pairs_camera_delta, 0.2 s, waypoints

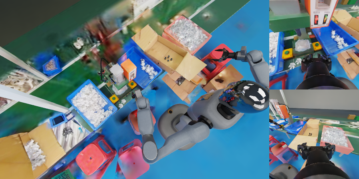R 717 -319 1263, -73 -20 66, 47 -84 26, 103. L -4 22 1305, -22 -27 94, 92 -37 11, 27. Camera 1373, 0 -29 -96

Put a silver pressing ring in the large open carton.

L: position x=-48 y=+36 z=+11 rotation rx=+0.0 ry=-1.6 rz=-5.5 grip=+1
